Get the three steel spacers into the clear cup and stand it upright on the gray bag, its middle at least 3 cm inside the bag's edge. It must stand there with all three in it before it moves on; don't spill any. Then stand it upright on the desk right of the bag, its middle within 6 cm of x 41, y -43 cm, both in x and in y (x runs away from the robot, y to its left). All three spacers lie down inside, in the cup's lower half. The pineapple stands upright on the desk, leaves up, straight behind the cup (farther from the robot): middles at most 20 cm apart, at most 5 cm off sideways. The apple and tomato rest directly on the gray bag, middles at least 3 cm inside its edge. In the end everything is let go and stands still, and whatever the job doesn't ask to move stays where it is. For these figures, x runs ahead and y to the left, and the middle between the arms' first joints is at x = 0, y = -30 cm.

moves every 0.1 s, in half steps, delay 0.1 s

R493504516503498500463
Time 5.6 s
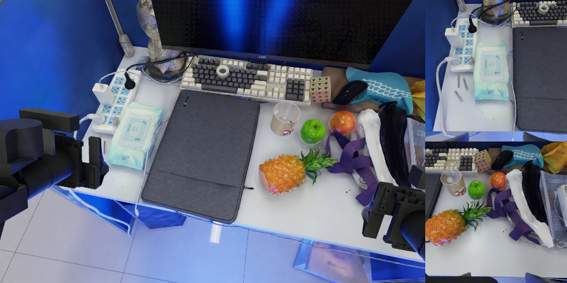C562 R584633281514570570598499481073 L436636311514570570598499481073

R485510530503496500463
R471520561506492500476
R457534587506490500500
R448548612507488501509
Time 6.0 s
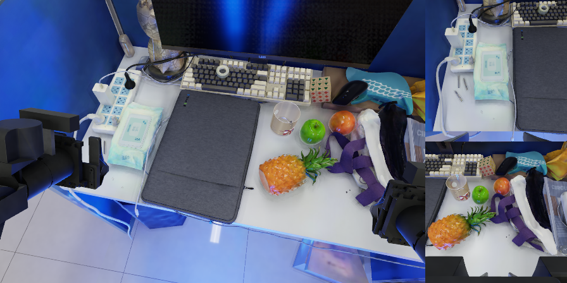C562 R580633287511567574599499486039 L436636311514570570598499481073

R447552625510490501500
R450544630513492501500
R449536635517494500500
R449532638520494500500
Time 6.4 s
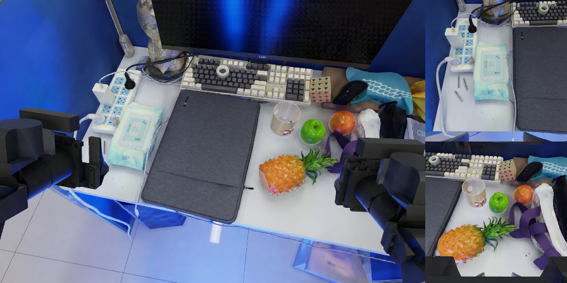C562 R570642305504565576600500495036 L436636311514570570598499481073

R447534636520492500500
R447538636518492501500
R447542633516492501500
R443542632516490501500
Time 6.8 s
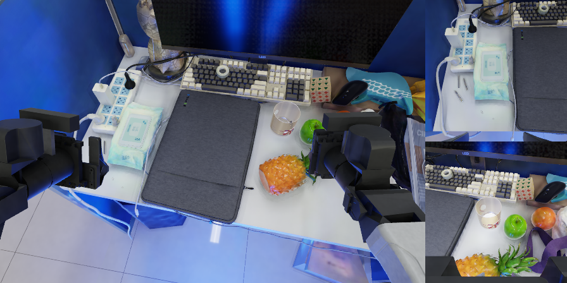C562 R562647325498558582600500502036 L436636311514570570598499481073

R440546629516490501500
R444546616513488501500
R447548605510488501500
R460542578506490500500
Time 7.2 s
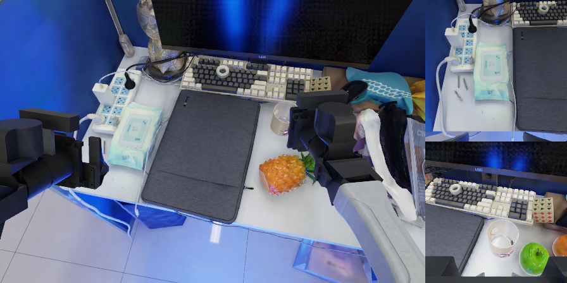C562 R554651344494551586600500507036 L436636311514570570598499481073

R468538558504492499500
R478536531500494500500
R483534517499494499500
R489536509496494499500
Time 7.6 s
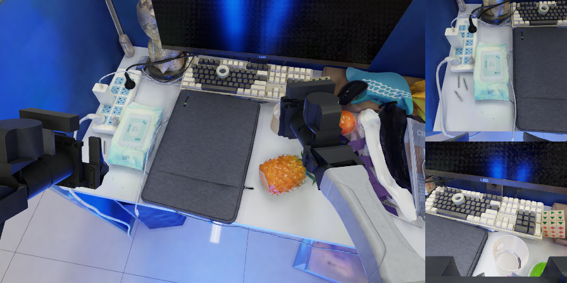C562 R551651351492547588600500508036 L436636311514570570598499481073

R489540506493496499500
R490542504493496499500
R490542504493496499500
R490540501493496499500
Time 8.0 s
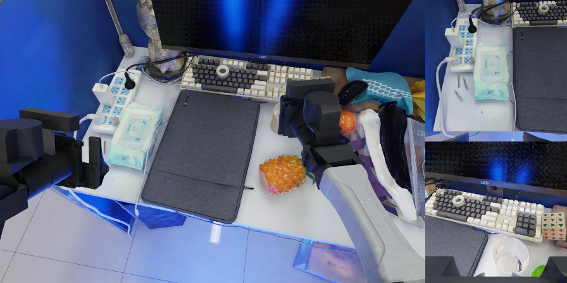C562 R551652352492547588600500509036 L436636311514570570598499481073

R490530499493496499500
R493512499
hold
R501496499
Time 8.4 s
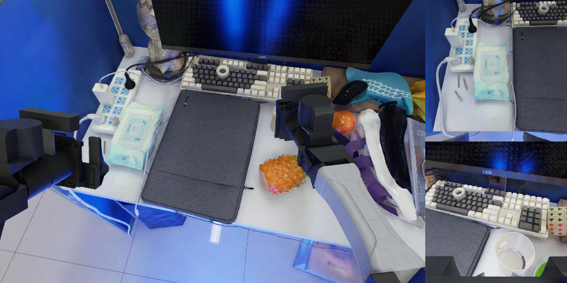C562 R549656352491549587599500510036 L436636311514570570598499481073

R503498497
R503500497
R503500497
R503500497
R503500497
R503500497
R503502497
R503500497
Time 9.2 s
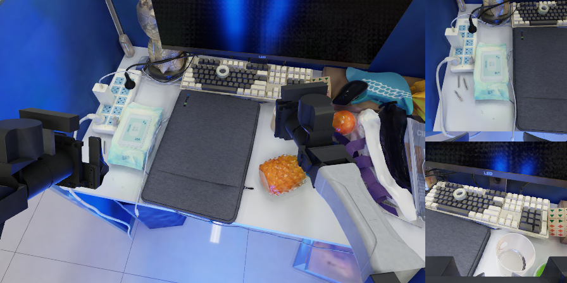C562 R549656352491549587599500511036 L436636311514570570598499481073

R500510514
R497518531
R493534558
R492556571
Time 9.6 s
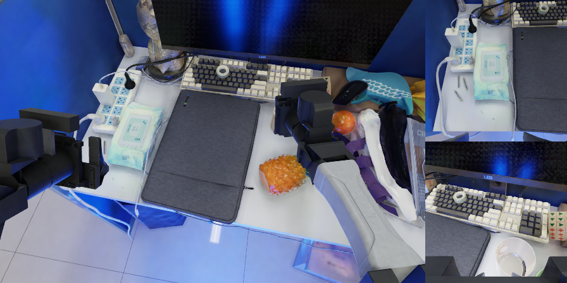C562 R549655357491547588599500511036 L436636311514570570598499481073

R493570561
R496574547493500499500
R496566530493500499500
R497552528
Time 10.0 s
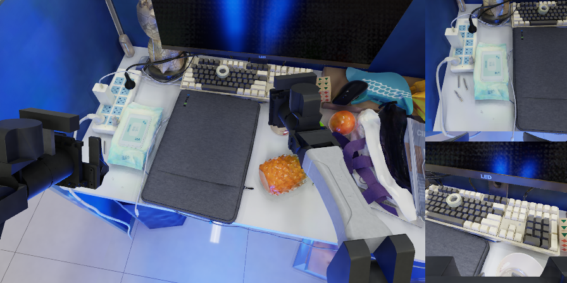C562 R548664366491548587599500511036 L436636311514570570598499481073

R499544524
R499542521
R499534513
R500528506
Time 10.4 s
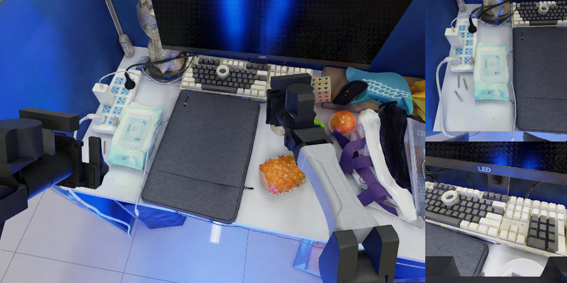C562 R547668370491548587599500511036 L436636311514570570598499481073

R500520500
R500516500
R500516500
R500516500
R500514500
R500514500
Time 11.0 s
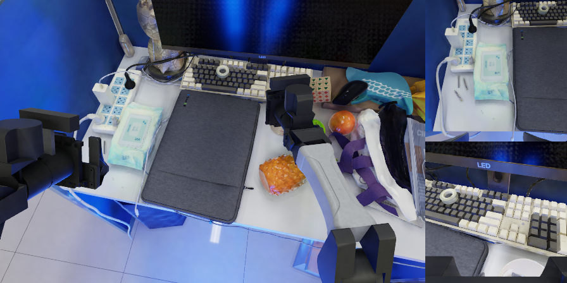C562 R547669370491549587599500511036 L436636311514570570598499481073

R500512500
R500508500
hold
hold
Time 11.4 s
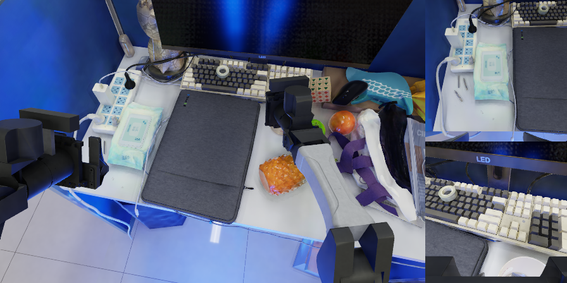C562 R547671370491549586599500511036 L436636311514570570598499481073

R500500500500500500464
R500500500500500500464
R500500500500500500478
R500500500500500500494
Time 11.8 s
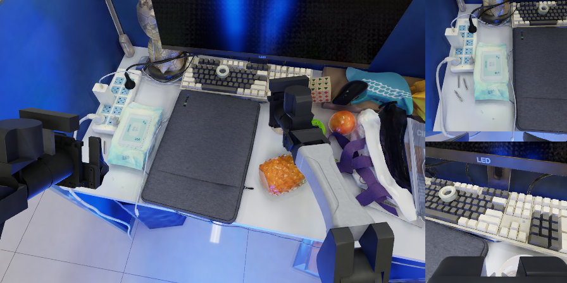C562 R547671370491549587599499511006 L436636311514570570598499481073

R500502500500500500494
R500500500500500500494
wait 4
R501472496
R501444490503500500494
R501406479
R504370467504500501494
R490342451504498501494
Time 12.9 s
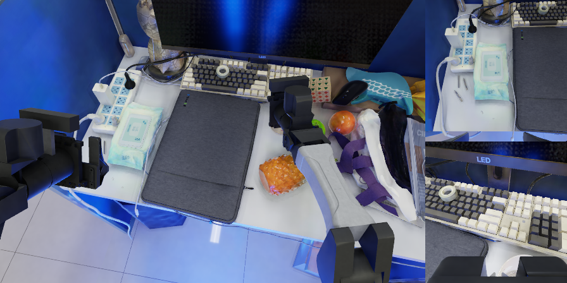C562 R547671369491551585599499511006 L436636311514570570598499481073

R476312442511496503495
R440318435517488503494
R406340427521480504495
R382386420516476504495
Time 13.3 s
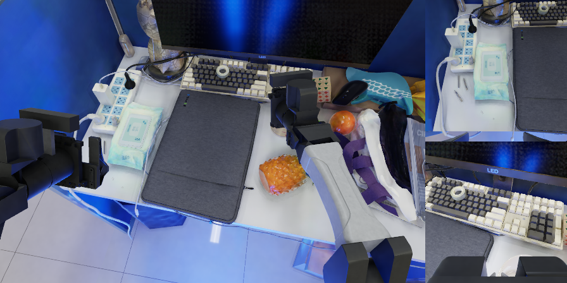C562 R542657359488554584599499515006 L436636311514570570598499481073

R372424425516472504495
R375438433516474504495
R384432439518474507495
R389414444523476508495
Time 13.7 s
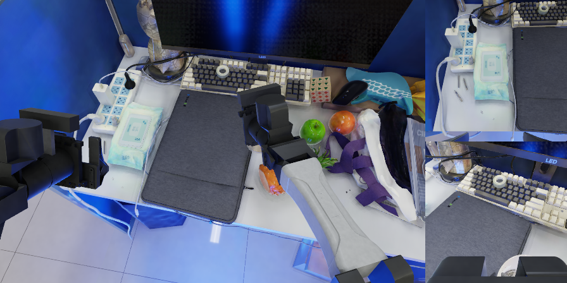C562 R521663345476560576595500530006 L436636311514570570598499481073

R389394447528476511495
R385382448531476511495
R381384447530476513495
R379392446527476513495
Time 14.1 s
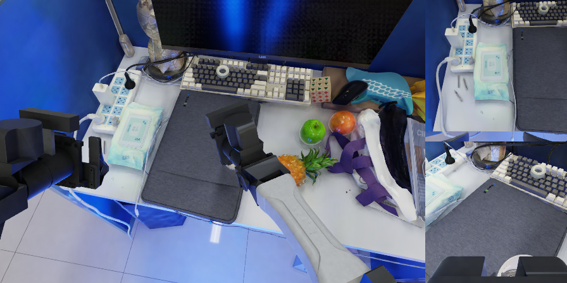C562 R503663334466560573591500543006 L436636311514570570598499481073

R384404441524478513495
R389410441523478511495
R391410440521480513495
R394410446523480514495
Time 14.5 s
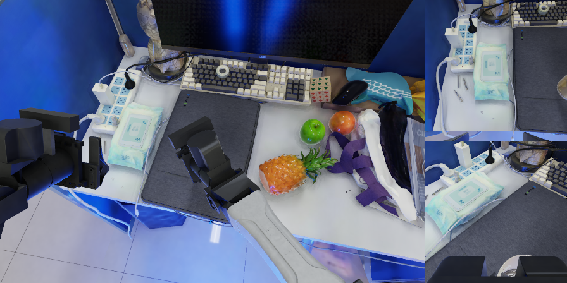C562 R484663322455559567583500556006 L436636311514570570598499481073

R394414448521480515495
R416438477521486515495
R436466502520494517495
R461486526518500515495
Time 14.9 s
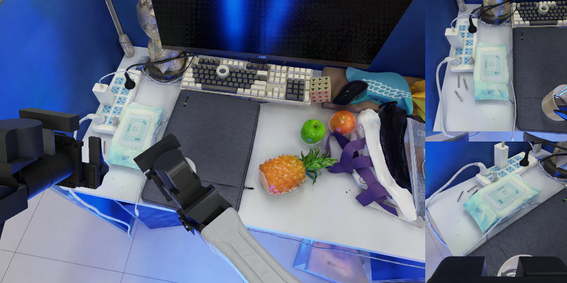C562 R468662313446557562576500565006 L436636311514570570598499481073

R478512537516504513495
R487522530511504508495
R493516524509504508495
R497498520509504508495
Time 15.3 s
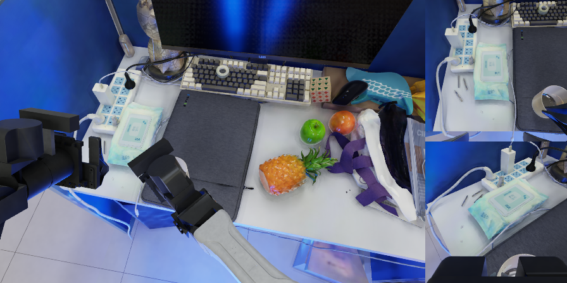C562 R465666315444553564576500565006 L436636311514570570598499481073

R502498516507504507495
R504500513506506506495
R506500511504506504495
R506500511503506503495
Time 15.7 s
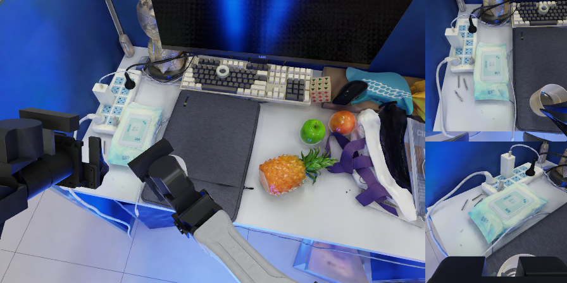C562 R464666316443550565576500565006 L436636311514570570598499481073

R506500508
R506500508
R506500508
R507500507
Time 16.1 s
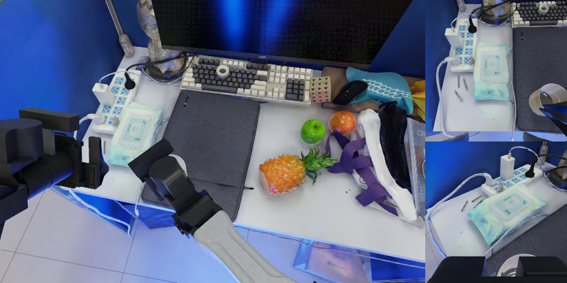C562 R464665317443549566576500565006 L436636311514570570598499481073

R507500504
R507500504
R506502503
R506500503
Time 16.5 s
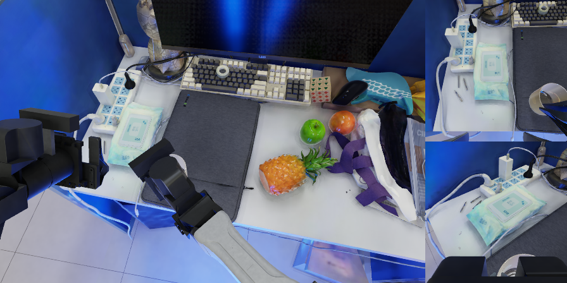C562 R464665317444549567577500564006 L436636311514570570598499481073

R504502501
R504502501
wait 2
R503502500499500499535 L490514510500492500460
R501502499499500499535 L479528521500486500460
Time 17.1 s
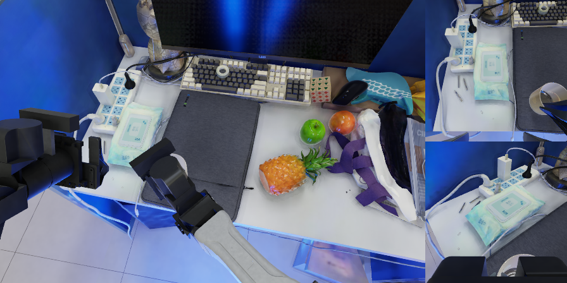C562 R465665317444549567577500564010 L436636311514570570598499481060

R501502499499498499530 L461558543503472500464
R497502494499498499508 L438592560500458500486
R498472487500496500500 L420628576496444501507
R503440480503496503500 L410640588497436503500
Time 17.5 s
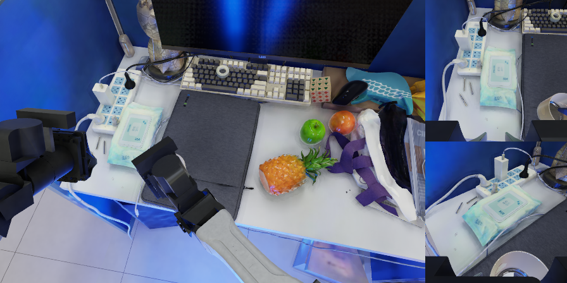C562 R466665318445549568578500563039 L430645318505569572600499494025

R512404467 L406638593503432503500
R524368456506496506500 L403630595509430503500
R545338437507496507500 L413618580510442501500
R560324425510496507500 L424612563510456501500
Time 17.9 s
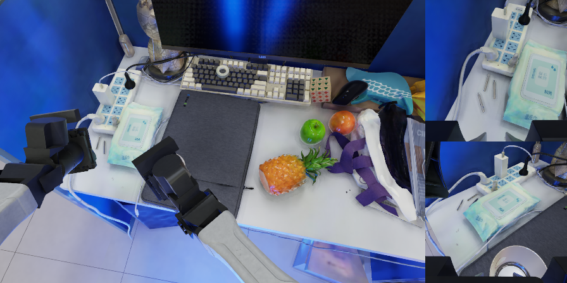C562 R469658314446550567578500563039 L417666332483570569597500524025

R594366444506508506500 L444590537510472501500
R621420471501520501500 L459572524507482501500
R646476500494530497500 L475546511504490501500
R657506514491538494500 L482532504503492503500
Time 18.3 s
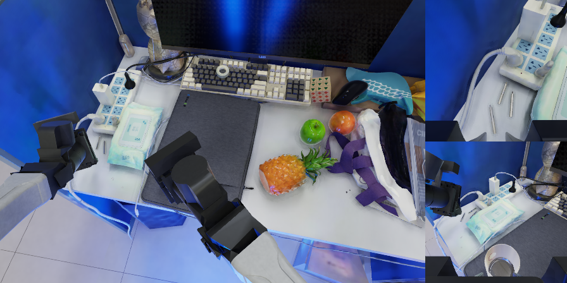C562 R485642310450546573582500557039 L411675338477567570595499532025

R654506517491538497500 L486528494499492501500
R647486513497538500500 L487534487494492503500
R642464513501536504500 L487536482492492503500
R639454516504536504500 L487538482492494503500
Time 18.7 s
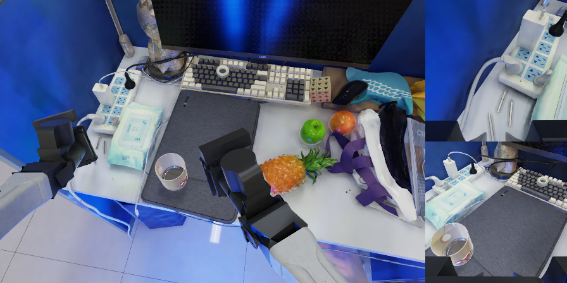C562 R511650315469553579593499537039 L411674339476565572594498533025

R640458517504536504500 L490536482490494501500
R642468516503536503500 L493524487494496500500
R630474510501534501500 L494510494
R619474508501530501500 L496500499
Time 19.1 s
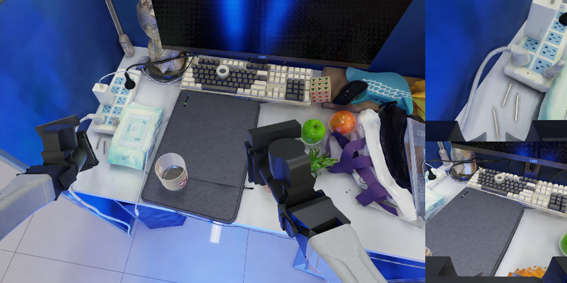C562 R535649321486553584599499517039 L410679337474568569594500535025

R585468502501522501500 L499496501
R559466497503516503500 L500494503
R527466490503508503500 L501496501
R507462490506502503500 L501496501
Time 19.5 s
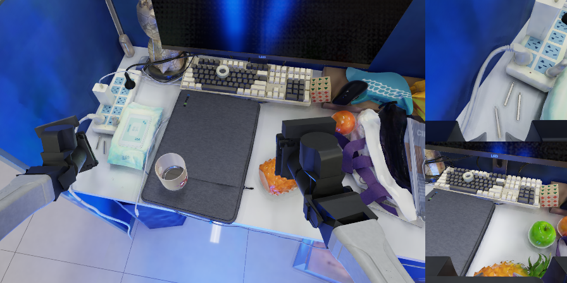C562 R547650323496554584600499506039 L409679337474567569593500536025

R497462489506500503500
R497462489506500503500
R497462489506500503500
R497462489506500503500
R496462490506500503500
